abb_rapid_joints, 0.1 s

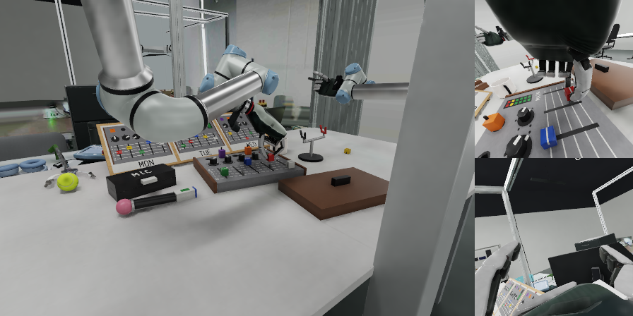R joints 85 -81 83 -190 -81 5, 771 -800 395, 59 71 37, 80 -53 -27, 94, tips 37 78 213, 34 190 206, 11 102 144, -14 105 142, -31 108 141. L joints -30 -154 -84 36 136 146, 365 -104 90, 0 0 -100, -21 -98 0, 23, tips -29 99 210, -31 137 210, -14 98 148, 10 103 143, 26 109 141. Camera -361 557 398, 78 -54 -31, -57 -82 0
T_ROB_R: MoveAbsJ [85.4,-81.4,83.5,-190.3,-81.2,4.5], vmax, fine, tool0;
T_ROB_R: g_MoveTo 93.9;
T_ROB_R: Set_thumb [37.5,78.3,213.2];
T_ROB_R: Set_index [34.0,189.7,206.2];
T_ROB_R: Set_middle [10.9,102.4,144.3];
T_ROB_R: Set_ring [-14.0,104.6,142.2];
T_ROB_R: Set_little [-31.4,107.8,141.3];
T_ROB_L: MoveAbsJ [-29.9,-154.0,-83.9,36.0,136.1,145.6], vmax, fine, tool0;
T_ROB_L: g_MoveTo 22.6;
T_ROB_L: Set_thumb [-28.9,99.2,210.4];
T_ROB_L: Set_index [-30.9,136.8,210.4];
T_ROB_L: Set_middle [-14.4,97.7,147.9];
T_ROB_L: Set_ring [9.8,103.3,143.4];
T_ROB_L: Set_little [26.5,108.5,140.6];

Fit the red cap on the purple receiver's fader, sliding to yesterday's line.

T_ROB_R: g_MoveTo 94.0;
T_ROB_R: Set_index [34.1,189.8,206.2];
T_ROB_R: Set_middle [10.9,102.3,144.2];
T_ROB_L: MoveAbsJ [-30.1,-153.5,-84.5,35.9,136.2,145.5], vmax, fine, tool0;
T_ROB_L: g_MoveTo 0.0;
